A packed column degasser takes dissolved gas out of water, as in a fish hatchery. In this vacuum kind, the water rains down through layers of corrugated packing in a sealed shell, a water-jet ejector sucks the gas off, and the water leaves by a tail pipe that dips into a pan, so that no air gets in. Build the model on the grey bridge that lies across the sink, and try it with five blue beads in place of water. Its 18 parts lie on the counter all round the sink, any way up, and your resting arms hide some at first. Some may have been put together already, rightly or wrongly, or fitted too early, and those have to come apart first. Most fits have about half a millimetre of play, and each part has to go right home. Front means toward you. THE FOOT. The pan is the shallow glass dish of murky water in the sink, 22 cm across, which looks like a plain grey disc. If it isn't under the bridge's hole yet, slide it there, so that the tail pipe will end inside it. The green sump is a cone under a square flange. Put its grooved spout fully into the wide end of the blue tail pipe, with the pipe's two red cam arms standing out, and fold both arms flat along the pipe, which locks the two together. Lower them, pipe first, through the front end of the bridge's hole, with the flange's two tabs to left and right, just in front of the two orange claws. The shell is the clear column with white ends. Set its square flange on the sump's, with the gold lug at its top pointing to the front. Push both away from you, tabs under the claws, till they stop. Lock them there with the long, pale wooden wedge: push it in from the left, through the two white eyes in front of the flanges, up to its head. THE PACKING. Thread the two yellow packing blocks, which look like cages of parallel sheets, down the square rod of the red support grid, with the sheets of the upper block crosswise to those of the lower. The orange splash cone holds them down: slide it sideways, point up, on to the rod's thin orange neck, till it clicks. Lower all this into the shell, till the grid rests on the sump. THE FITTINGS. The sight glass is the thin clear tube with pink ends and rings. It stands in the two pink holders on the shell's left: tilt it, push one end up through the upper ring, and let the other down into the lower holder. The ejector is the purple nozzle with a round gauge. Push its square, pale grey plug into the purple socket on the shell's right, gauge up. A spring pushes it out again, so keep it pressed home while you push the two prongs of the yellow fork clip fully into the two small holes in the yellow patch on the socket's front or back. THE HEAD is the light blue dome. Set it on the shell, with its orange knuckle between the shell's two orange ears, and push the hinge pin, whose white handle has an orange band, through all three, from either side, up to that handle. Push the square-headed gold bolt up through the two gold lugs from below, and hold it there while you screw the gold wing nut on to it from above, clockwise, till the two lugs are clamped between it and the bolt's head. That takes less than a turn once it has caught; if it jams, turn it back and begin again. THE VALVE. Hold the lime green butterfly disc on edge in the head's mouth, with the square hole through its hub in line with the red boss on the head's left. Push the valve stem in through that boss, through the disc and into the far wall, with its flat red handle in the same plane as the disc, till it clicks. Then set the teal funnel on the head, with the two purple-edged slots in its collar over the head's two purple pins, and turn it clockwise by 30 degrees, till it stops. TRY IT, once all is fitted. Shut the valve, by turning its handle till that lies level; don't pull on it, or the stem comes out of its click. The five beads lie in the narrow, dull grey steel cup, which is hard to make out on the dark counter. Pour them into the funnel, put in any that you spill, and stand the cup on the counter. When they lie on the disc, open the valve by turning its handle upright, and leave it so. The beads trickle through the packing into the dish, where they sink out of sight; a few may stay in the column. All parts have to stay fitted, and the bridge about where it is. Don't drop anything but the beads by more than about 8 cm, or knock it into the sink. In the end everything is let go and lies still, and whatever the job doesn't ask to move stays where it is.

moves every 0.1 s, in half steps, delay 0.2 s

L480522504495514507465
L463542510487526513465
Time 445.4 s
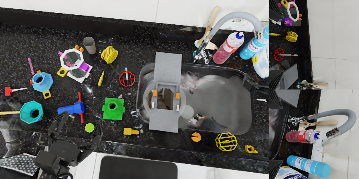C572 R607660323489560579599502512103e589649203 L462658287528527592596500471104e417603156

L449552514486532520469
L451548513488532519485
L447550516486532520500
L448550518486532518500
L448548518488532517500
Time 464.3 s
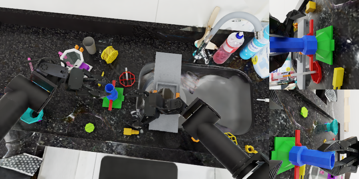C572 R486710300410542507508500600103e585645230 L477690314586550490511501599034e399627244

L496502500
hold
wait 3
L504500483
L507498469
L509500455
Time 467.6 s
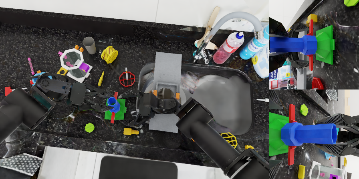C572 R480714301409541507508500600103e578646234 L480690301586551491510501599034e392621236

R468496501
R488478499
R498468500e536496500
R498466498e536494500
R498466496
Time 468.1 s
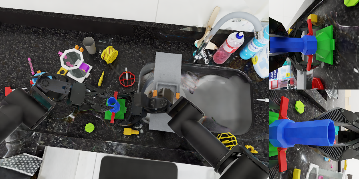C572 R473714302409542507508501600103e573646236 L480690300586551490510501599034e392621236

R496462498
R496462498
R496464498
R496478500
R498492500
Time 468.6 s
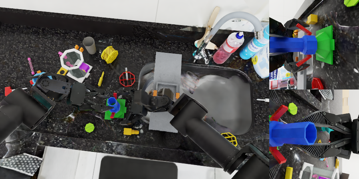C572 R473706302409542507507500600103e580645236 L480690300586551490510501599034e392621236

hold
hold
R500500498500502500460
R500500498500502500460
R500502498500500500461
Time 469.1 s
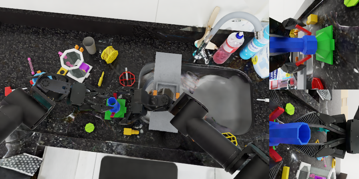C572 R473704302409541507507500600101e581645235 L480690300586551490510501599034e392621236

R500504496500500500476
R498500500500500500492
R498500502500500500493
R498500500500500500493
R498500500500502500493
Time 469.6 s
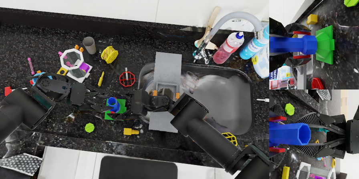C572 R473704301409541507507500600067e581645235 L480690300586550490510501599034e392621236

R498500502
R498500500
R500500500
hold
R498500500500500500536
R498500500500500500536
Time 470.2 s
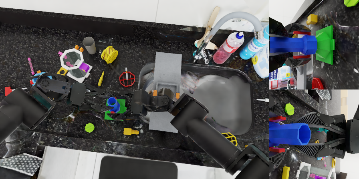C572 R473704301409541507508500600067e581645235 L480690300586550490510501599034e392621236

R498500500500500500529
R498500500500500500513
hold
hold
hold
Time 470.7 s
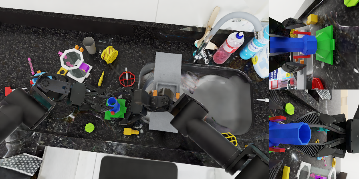C572 R473704301409541507508500600103e582645235 L480690300586550490510501599034e392621236

hold
R520490498
R540482498
R556478498
R556478496
R554476496
R554474496502500500500
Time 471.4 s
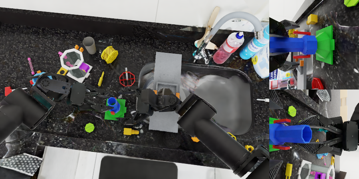C572 R480700301409541507508500600103e588643232 L480690300586550490510501599034e392621236

R556448494512504495500
R557424490521508490500
R555404484527508489500
R552402480529508489500
R550402481529508489500
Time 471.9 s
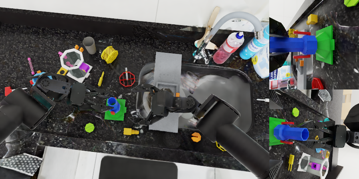C572 R493688300412544515512490599103e604638226 L480690300586550490510501599034e392622236

R550402481529508487500e563456453
R550402483529508487500e557452454
R550400483527508489500
R531442489515504492500
R509480493506500497500
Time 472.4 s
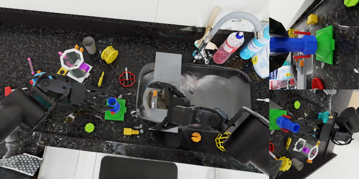C572 R505665297418547532517466592103e619628216 L480690300586550490510501599034e392622236

hold
hold
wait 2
L500472498498498498490
L500444500494498499490
L499448506484492500490
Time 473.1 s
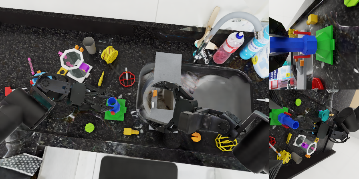C572 R508658295420547537517459590103e624623213 L480690300586550490510502599034e392621236

L501466512476484501490
L503480510472482499490
L503482512472482499490
L503484514470482499490
L506480515470482499490
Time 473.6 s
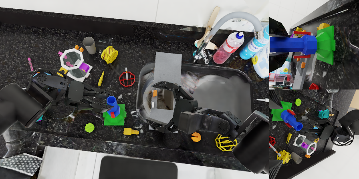C572 R508658295420547537517459590103e624623213 L480684299587548489499525597034e389617236

L508480517472480499490
L508480517472480499490
L507482513470482499490
L506482515472482499490
L506482517472480499490
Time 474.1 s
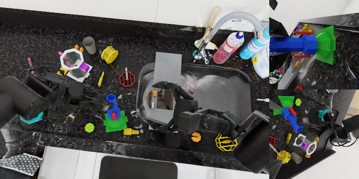C572 R508658295420547537517459590103e624623213 L480683299588546489483553583034e390617238

L506482517470480499490
L506482517470482499490
L506482519472480499490
L506482519472480497490
L504484516470480497490
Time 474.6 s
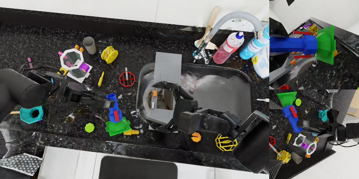C572 R508658295420547537517459589103e624623213 L481681300589544490470575559034e392619242

L504484518470480499490
L506482517472480499490
L506482519472480499490
L506484517470480497490
L506484517470480497490
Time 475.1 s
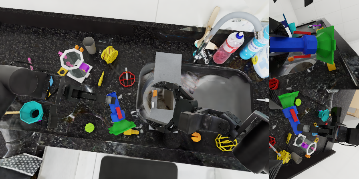C572 R508658295420547537517459589103e624623213 L481680301590542493461588528034e396622244

L504484518470480499490e504492518
L504484518470480499490e496484519
L496494515468482501490
L496494515468480501490
L497492512468480501490
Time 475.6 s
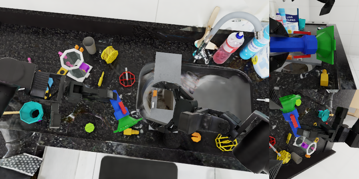C572 R508658295420547537517459589103e624623213 L483678302592540496460591494034e398623247

L497494510468480501490
L497496508466482502490e482478502
L497496508466482502490e482476500
L495496511468482503490
L499492508468482503490
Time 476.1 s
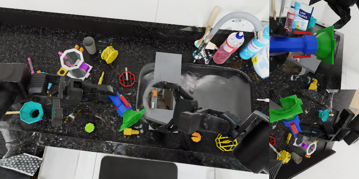C572 R508658295420547537517459589103e624623213 L483676304592539500464584459034e396620246

L500492504468482501490
L500494502468482501490
L498496502466482502490
L498494502466484502490
L500494502466484502490
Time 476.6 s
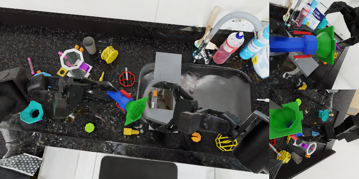C572 R508658295420547537517459589103e624623213 L483675306591541503473567431034e391616244

L500492504468482501490
L500492502468482501490
L500494500480490500490
L500494498
L500496502
